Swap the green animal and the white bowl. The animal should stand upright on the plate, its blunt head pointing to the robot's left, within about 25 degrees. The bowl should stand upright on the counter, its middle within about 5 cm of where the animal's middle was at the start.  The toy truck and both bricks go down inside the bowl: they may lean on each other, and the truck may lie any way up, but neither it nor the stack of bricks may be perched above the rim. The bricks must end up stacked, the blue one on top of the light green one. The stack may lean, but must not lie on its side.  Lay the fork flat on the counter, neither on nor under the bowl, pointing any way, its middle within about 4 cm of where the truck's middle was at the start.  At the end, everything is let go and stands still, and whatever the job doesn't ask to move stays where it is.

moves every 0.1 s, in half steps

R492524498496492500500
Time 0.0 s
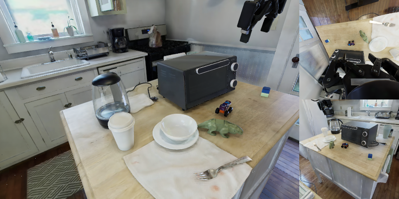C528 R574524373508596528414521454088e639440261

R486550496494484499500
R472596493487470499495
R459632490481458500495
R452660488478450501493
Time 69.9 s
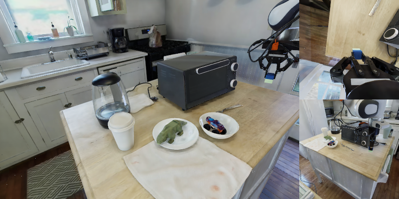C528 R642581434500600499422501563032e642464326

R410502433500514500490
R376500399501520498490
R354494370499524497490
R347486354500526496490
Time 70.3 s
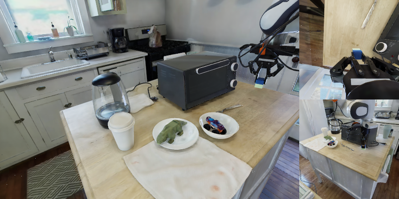C528 R624583425499600498427501568032e637460322

R352482345500526496490
R359482345502528497490
R365484346502528497490
R368486350502528497490
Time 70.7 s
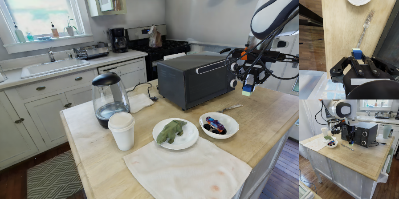C528 R599583406500600498434501575032e629453312

R367488352502528497490
R367488356502528497490
R369490360501528498490
R371490364501528498490
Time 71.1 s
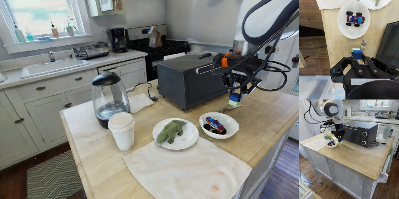C528 R576582387500600497443502582032e624449303

R397490388504526498490
R418490407504522498490
R460492442504516498490
R491492469504512498490
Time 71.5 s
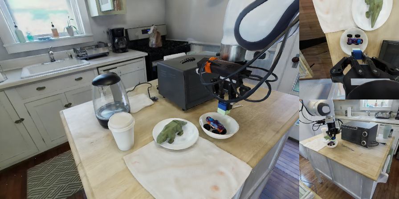C528 R561582374500600498450502586032e621447299

R511494486504508498490
R514494492502508497490
R514494492502506497490
R514494492502506497490
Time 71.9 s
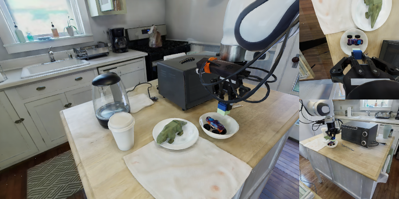C528 R561582374500600498451502587032e621447298

R514494492
R511494493
R508496495
R502498497
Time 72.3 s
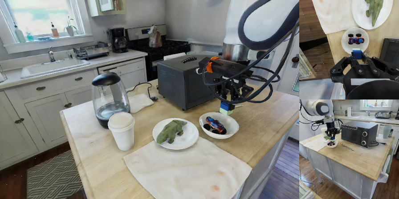C528 R563581373501600499453502588032e621446296

hold
hold
hold
R498502503
R498502503
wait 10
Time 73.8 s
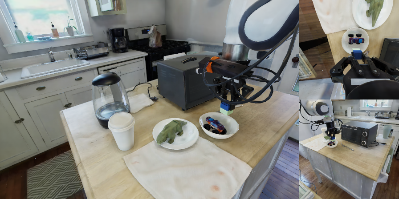C528 R563581373501600499453502588032e621446296

hold
hold
hold
hold
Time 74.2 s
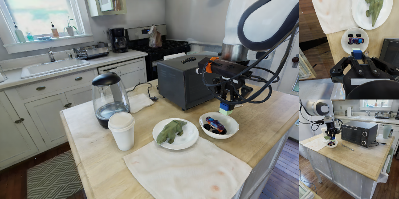C528 R563581373501600499453502588032e621446297

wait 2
R499524502
R496550502
R494566506
R490574508
R487566506
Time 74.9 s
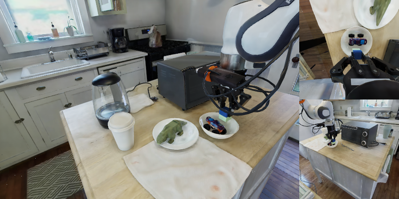C528 R563589373502600498452503587032e619449302

R485554505
R485540503
R485532503
R489520503
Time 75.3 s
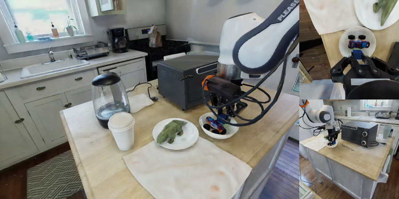C528 R561596372502600497452503587032e617452306

R491510504
R492504505
R494500503
R494502503503502502514
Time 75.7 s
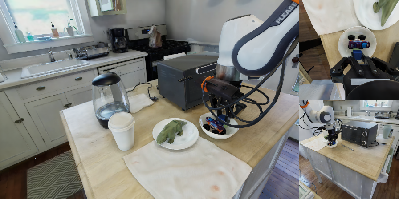C528 R561596373502600497452503588032e616452307

R494502503503502502512
R496502502502502504512
R500502500502502501505
hold
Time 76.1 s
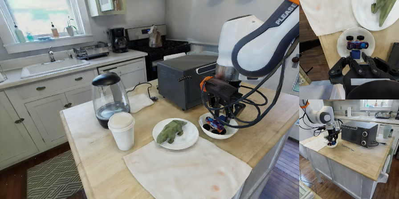C528 R560597373501600499452502588044e616453307

R504502498
hold
hold
hold
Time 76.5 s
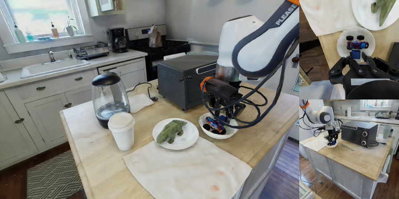C528 R560597373501600499453501588044e616452307

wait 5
R500482500
R500466500
R500434500
R501406498
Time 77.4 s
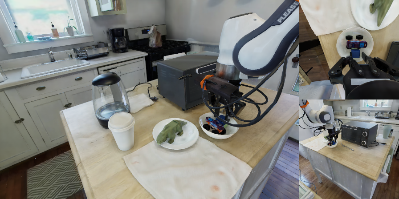C528 R560594374501600500453500588044e617451305

R512372479497500501515
R522350462496500500515
R545358431494498499526
R568374405494496499518
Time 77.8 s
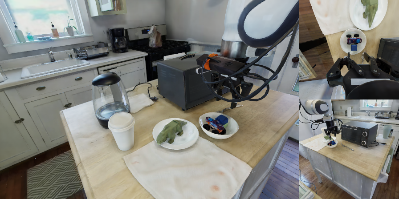C528 R562576372501600501454499589062e622445293

R571408400493496500521
R568432405495496501515
R548458431495496501506
R532474454496496500500
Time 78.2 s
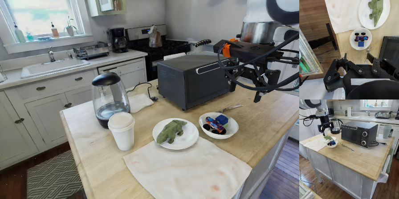C528 R570567363501600502454499589080e628441278

R518486469495496501500
R510492478493496500500
R506492482493496500500
R504492486493496500500
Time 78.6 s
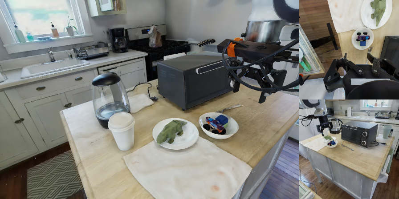C528 R571567360501600501454500589080e629440275

R503490490495496501500
R503490495
R501494498
hold
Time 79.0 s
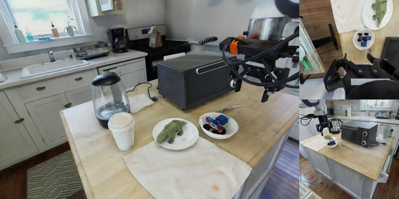C528 R572565359500600499453501588080e630440274

hold
hold
hold
hold
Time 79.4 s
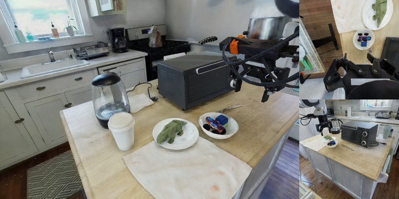C528 R571565359500600499452501588080e630440274

hold
hold
hold
hold
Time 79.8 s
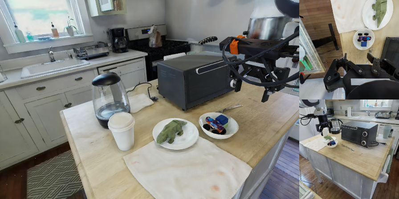C528 R572565359500600499452501588080e630440274

hold
hold
hold
hold
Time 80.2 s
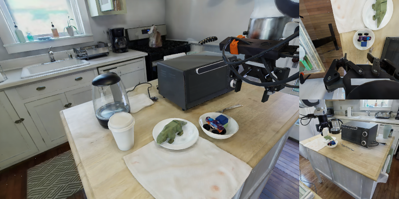C528 R572565359500600499452501588080e630440274

hold
hold
hold
hold
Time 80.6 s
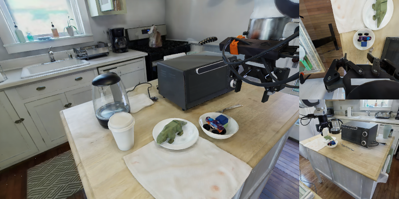C528 R572565359500600499452501588080e630440274

done
